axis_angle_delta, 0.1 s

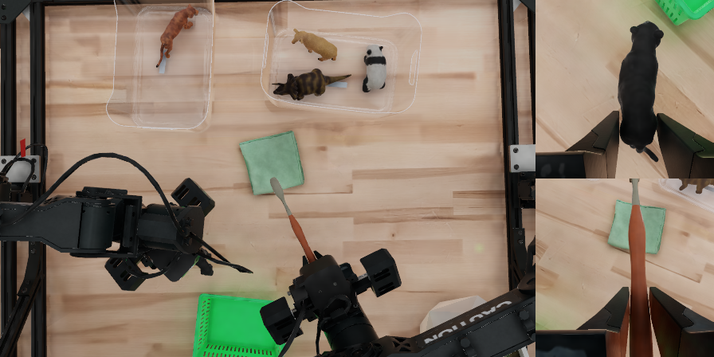R -97 -53 186, 55 26 -79, 42 -91 0, 13. L -73 157 92, -25 -26 -93, -71 70 0, 24. Camera 0 2 870, 4 1 -100, -2 -100 -1

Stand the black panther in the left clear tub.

right position: 0.0 0.0 0.0; rotation: -0.52 -0.27 0.81 0.1; gripper: 0.0
left position: 2.9 -2.0 1.2; rotation: -0.15 0.05 0.99 10.0; gripper: 0.0
